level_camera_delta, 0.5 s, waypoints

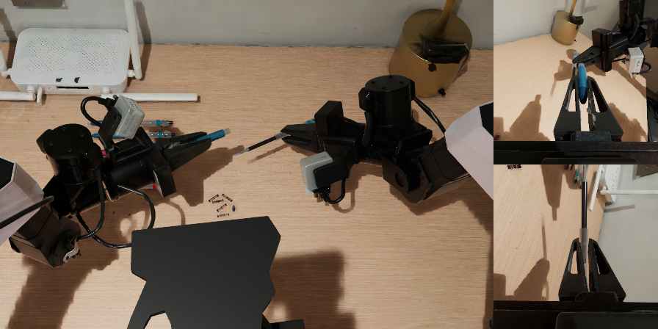R 85 745 420, -80 47 37, -23 -81 53, 8. L -45 681 372, 88 8 47, 46 -40 -79, 10. Camera 851, 2 90 44, 100 -3 0

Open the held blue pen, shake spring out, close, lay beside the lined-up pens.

R515461520499501503492 L509502505499500500490
